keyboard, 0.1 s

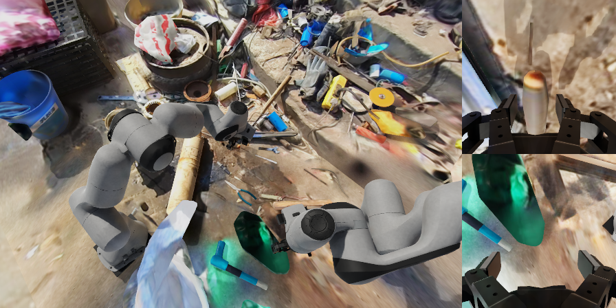R 188 946 145, 1 100 2, 96 -1 27, 85. L -1 1218 677, -7 100 6, -43 2 -90, 44. Camera 1253, -1 89 45, 100 1 0

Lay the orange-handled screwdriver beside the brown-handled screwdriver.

L> f2
